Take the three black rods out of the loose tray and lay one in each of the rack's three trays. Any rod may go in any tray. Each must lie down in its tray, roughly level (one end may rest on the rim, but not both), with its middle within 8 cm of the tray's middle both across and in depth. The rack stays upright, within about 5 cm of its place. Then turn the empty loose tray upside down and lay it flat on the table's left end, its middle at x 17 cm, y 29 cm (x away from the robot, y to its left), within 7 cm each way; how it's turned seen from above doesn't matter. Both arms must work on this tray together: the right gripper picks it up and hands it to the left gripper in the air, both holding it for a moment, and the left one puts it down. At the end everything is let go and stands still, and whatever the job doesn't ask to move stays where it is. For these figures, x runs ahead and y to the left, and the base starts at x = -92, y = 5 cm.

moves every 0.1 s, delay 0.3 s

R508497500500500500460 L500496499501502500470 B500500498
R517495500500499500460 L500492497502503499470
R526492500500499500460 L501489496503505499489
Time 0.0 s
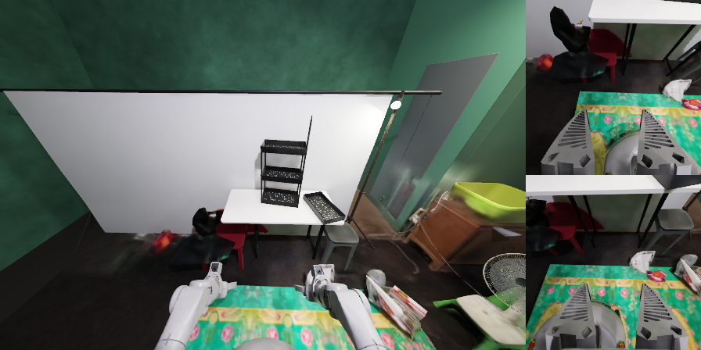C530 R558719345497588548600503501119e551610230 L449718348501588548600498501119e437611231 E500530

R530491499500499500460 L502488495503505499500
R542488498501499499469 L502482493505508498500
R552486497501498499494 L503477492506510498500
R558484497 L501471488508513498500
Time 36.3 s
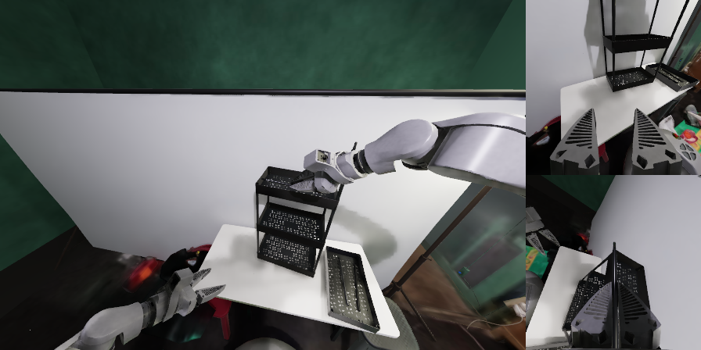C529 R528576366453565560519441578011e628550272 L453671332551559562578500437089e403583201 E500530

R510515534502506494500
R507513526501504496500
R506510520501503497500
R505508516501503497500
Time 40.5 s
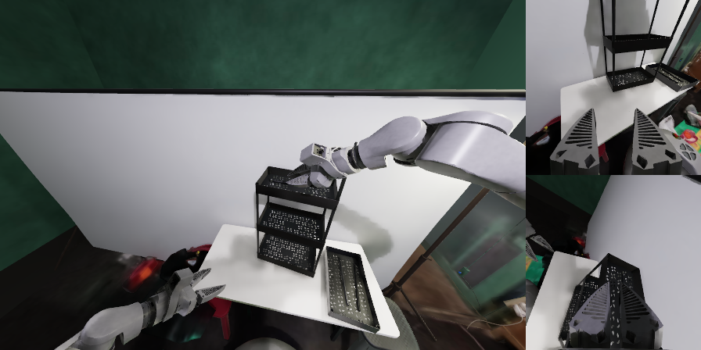C529 R526574371452562562524442578020e624554278 L453671332551559562578500437089e403583201 E500530

R517571466483509505500e498535459
R521575469483511505500e494538459
R525571475485513505500
R528571478485514504500
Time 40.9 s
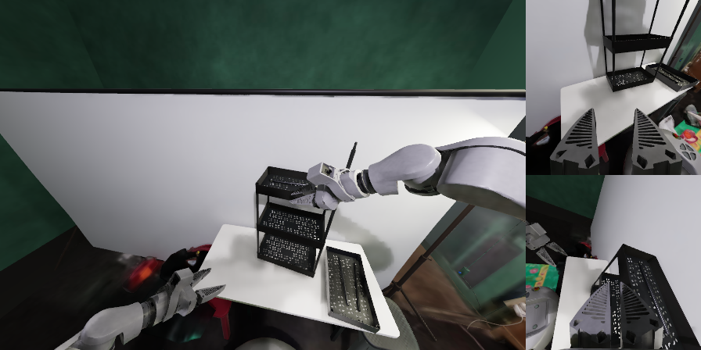C529 R528587359449565556535456583020e627560265 L453671332551559562578500437089e403583201 E500530

R531568481486515503500
R534563487488515503500e495514464
R536562489489516503500e495510467
R537562490489517503500
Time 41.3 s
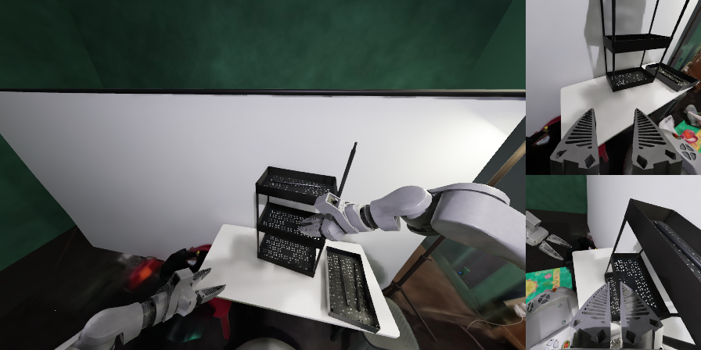C529 R539617349455574550554478581020e624575248 L453671332551559562578500437089e403583201 E500530

R536560492490518503500
R538558496491519503500
R540556498492519502500e487515483
R541555500493520502500e486515486
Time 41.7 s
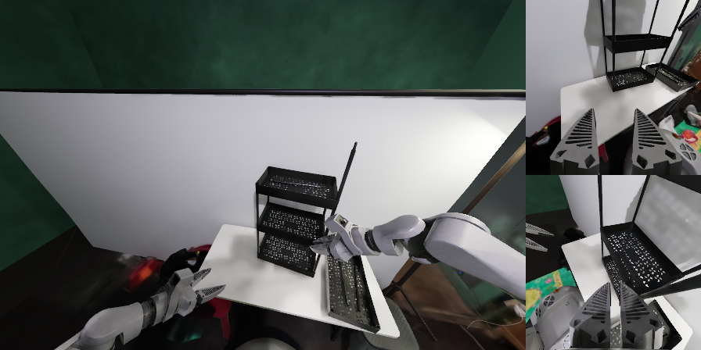C529 R555642346463579549572491569020e621581236 L453671332551559562578500437089e403583201 E500530

R541554501494521502500
R542553503494523502500
R543551507495524502500
R543549510495525501500
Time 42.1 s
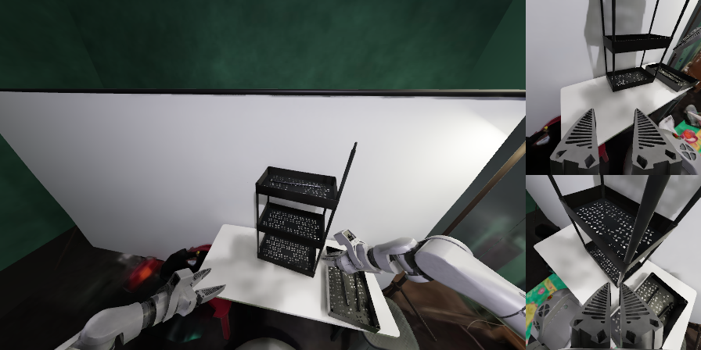C529 R572665346475584549588499547020e614589230 L453671332551559562578500437089e403583201 E500530

R544548512496527500500
R541543514495526500500e468521523
R537540514494525500500e471517532
R531529515495521500500
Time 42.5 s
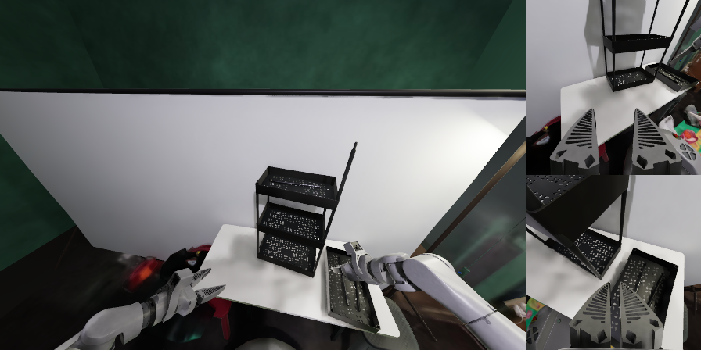C529 R590686348491587548599503513020e602599231 L453671332551559562578500437089e403583201 E500530

R522522513495516501500
R514514509496511501500
R510507508498507500500
R505503504499503500500
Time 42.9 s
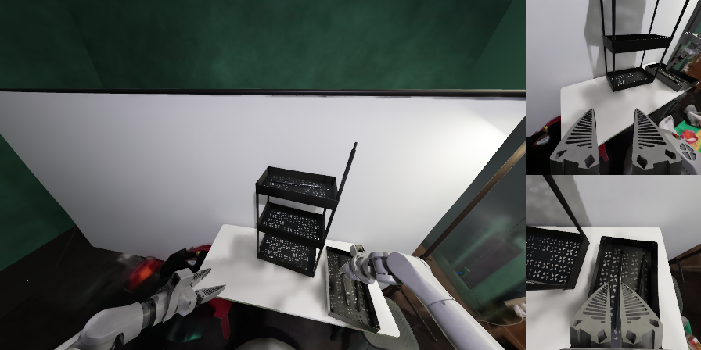C529 R606702352507591540598501481020e591605242 L453671332551559562578500437089e403583201 E500530

R503500502
hold
hold
hold
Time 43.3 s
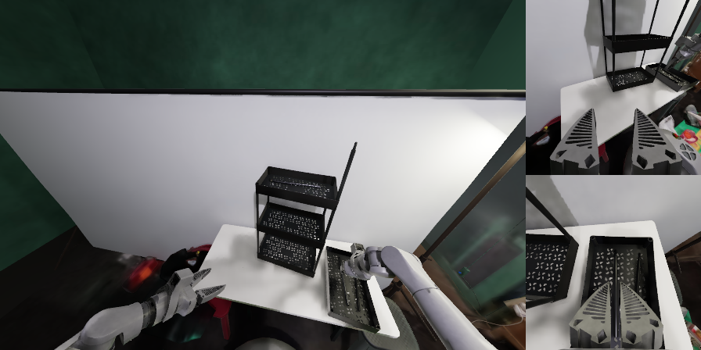C529 R609705354509592537596501473020e587606249 L453671332551559562578500437089e403583201 E500530

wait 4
R500506499500500500514
R501513498500500500514
R500517499501500500507
R500518500
